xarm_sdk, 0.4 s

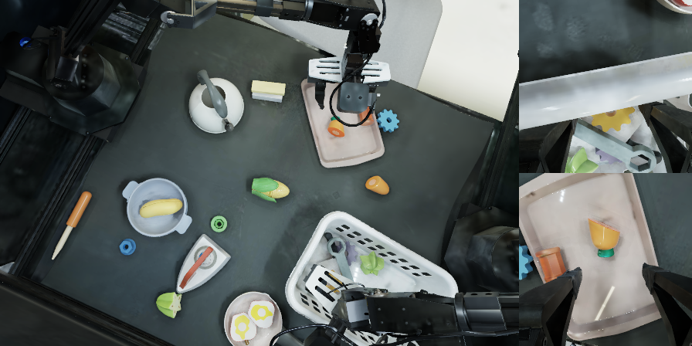R -172 48 63, 32 14 -94, 32 -95 -3, 57. L 192 173 43, 10 -11 -99, -22 -97 9, 59. Camera 151 0 756, -17 -7 -98, -40 92 1
right.set_servo_cartesian([-171.7, 48.1, 62.8, -178.1, -20.1, 18.2])
right.set_gripper_position(800)
left.set_servo_cartesian([191.9, 172.9, 42.6, 174.9, -7.0, -12.4])
left.set_gripper_position(824)

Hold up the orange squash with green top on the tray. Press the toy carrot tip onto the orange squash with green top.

right.set_servo_cartesian([-171.7, 48.2, 62.9, -178.1, -20.1, 18.2])
right.set_gripper_position(789)
left.set_servo_cartesian([183.8, 168.6, 141.2, 171.6, -11.8, -14.7])
left.set_gripper_position(670)
